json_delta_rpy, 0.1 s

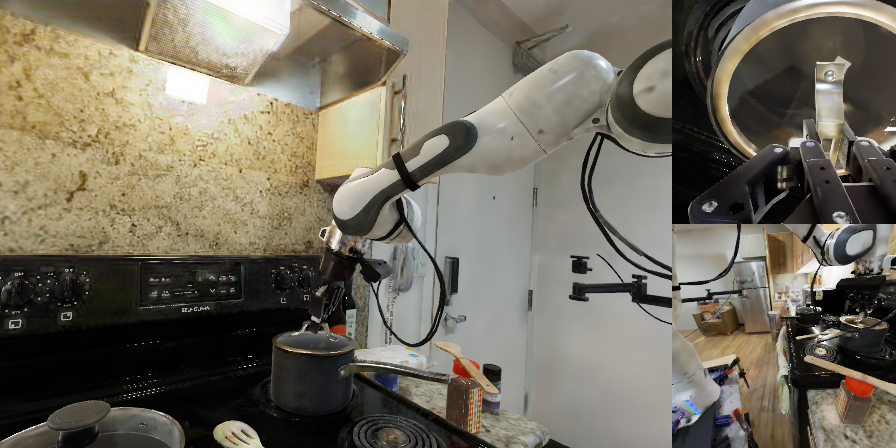R 706 -124 217, 30 4 -95, -11 99 0, 18. Camera 350 513 417, 45 -89 3, -89 -45 6

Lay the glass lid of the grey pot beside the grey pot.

{"arm": {"position": {"x": 0.1, "y": 0.4, "z": -0.4}, "rotation": {"roll": 0.0, "pitch": 0.1, "yaw": 0.0}, "grip": 0.00}}
